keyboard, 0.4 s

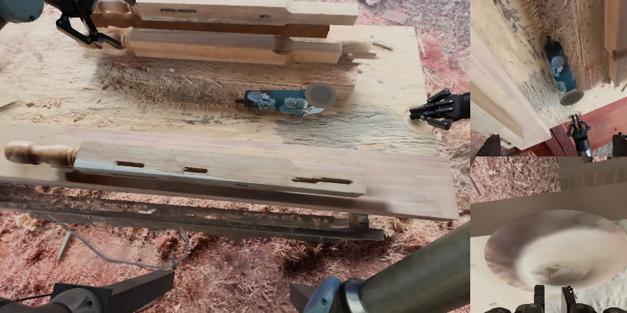R 542 727 394, -68 70 20, -28 0 -96, 16. L -235 381 425, 75 66 -8, 33 -27 90, 88. Camera 750, -4 94 33, 100 4 0

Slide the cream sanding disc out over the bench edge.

R> d4 s1
